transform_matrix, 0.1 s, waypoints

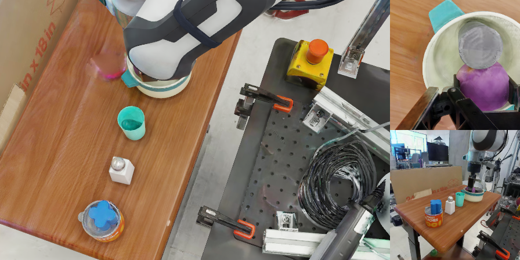R 544 -65 49, 1 2 -100, -44 90 1, 54. Camera 304 309 870, 13 -32 -94, -93 -37 0
matrix: -0.896 -0.444 0.011 0.544 -0.444 0.896 0.018 -0.065 -0.018 0.012 -1.000 0.049; gripper: 0.054

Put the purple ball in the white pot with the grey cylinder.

matrix: -0.906 -0.423 0.003 0.549 -0.423 0.906 0.003 -0.068 -0.004 0.002 -1.000 0.038; gripper: 0.014
